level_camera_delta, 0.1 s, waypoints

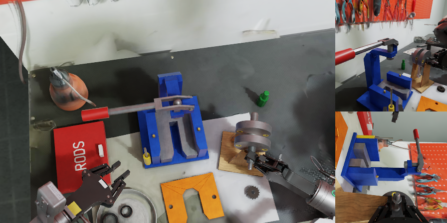R 178 777 199, -84 -1 54, 1 -100 -1, 16. L -100 776 169, 70 24 67, 69 -1 -72, 21. Camera 918, 0 93 36, 100 0 0

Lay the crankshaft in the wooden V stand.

R503517499499499500484 L501501500500500500501
